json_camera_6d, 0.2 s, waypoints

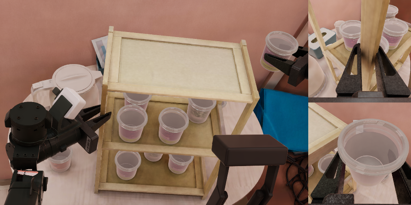R 269 -108 839, -70 -43 57, 72 -46 52, 57. L -104 23 798, 68 -38 63, 70 60 -39, 20. Camera 954, 13 -65 -75
{"right": {"position": [0.269, -0.108, 0.839], "rotation": [-0.038, -0.773, -0.633, 0.715, -0.464, 0.523], "gripper": 0.057}, "left": {"position": [-0.104, 0.023, 0.798], "rotation": [0.230, -0.700, -0.676, 0.699, 0.602, -0.386], "gripper": 0.020}}

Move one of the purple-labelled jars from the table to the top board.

{"right": {"position": [0.266, -0.116, 0.803], "rotation": [-0.033, -0.775, -0.632, 0.740, -0.444, 0.505], "gripper": 0.050}, "left": {"position": [-0.104, 0.023, 0.798], "rotation": [0.231, -0.701, -0.675, 0.699, 0.602, -0.386], "gripper": 0.012}}
